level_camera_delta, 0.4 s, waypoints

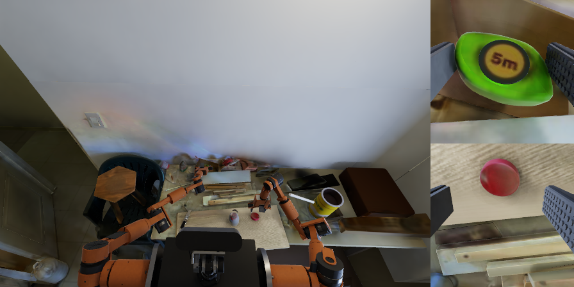R 281 1196 481, 1 100 0, -100 1 4, 71. L -67 1251 852, 12 68 73, 99 -14 -3, 68. Camera 1319, 1 75 66, 100 -1 0

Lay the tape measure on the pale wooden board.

R500500500500500500502 L502415489501500500491
